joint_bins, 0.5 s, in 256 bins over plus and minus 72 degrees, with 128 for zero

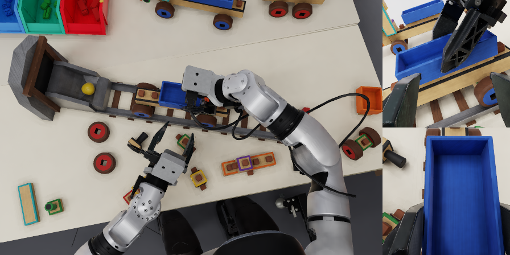R joints -82 -31 51 29 39 45 44, 377 30 112, 24 67 -70, 95 -32 1, 52. L joints -17 59 -27 -43 -42 21 17, 294 61 138, 84 -52 -13, -54 -80 -26, 54. Camera 138 62 822, 23 -4 -97, -17 -98 0

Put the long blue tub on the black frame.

127 129 129 131 128 130 130 199 128 128 128 128 128 128 128 148
